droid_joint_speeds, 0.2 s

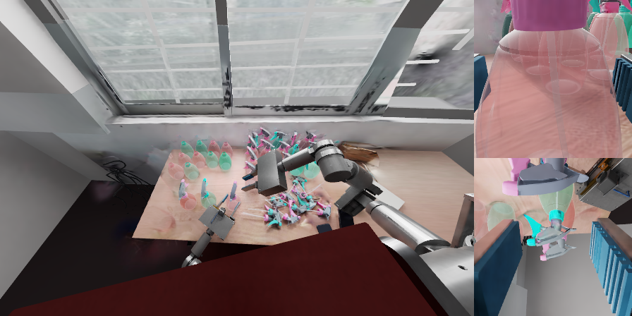R joints 141 -70 39 118 62 -83 3, 304 -98 269, 18 64 -75, -96 28 1, 40. L joints -66 -106 127 -63 23 -33 8, 312 -39 93, 70 -71 -1, -71 -70 0, 68. Torso joints 194. Base. Head -11 51. Camera 60 -15 754, 61 -12 -78, -20 -98 0

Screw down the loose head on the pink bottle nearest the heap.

[0.16, 0.20, -0.25, 0.06, 0.10, 0.26, -1.72, 0.46, 0.00, 0.00, 0.00, 0.00, 0.00, 0.00, 0.00, 0.18, 0.000, 0.000, 0.000, 0.00, 0.00, 0.00]
